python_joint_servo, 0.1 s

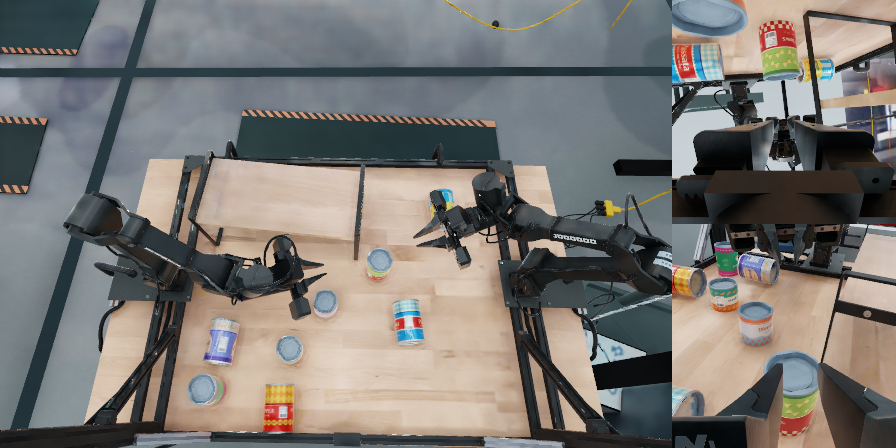R joints -39 60 21 9 -52 -28, 63 -164 168, -27 91 -31, 95 30 5, 18. L joints -15 82 31 26 -34 -7, -10 68 155, 33 -88 -35, 94 31 12, 18. Camera -302 30 1035, 42 0 -91, 2 -100 0
right.servo_j([-0.678, 1.046, 0.364, 0.161, -0.907, -0.483])
right.gripper.move(0.018)
left.servo_j([-0.255, 1.434, 0.549, 0.459, -0.599, -0.128])
left.gripper.move(0.018)

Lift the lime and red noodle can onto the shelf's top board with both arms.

right.servo_j([-0.697, 1.351, 0.597, -0.127, -0.991, -0.836])
right.gripper.move(0.000)
left.servo_j([-0.251, 1.733, 0.891, 0.208, -0.739, -0.289])
left.gripper.move(0.000)
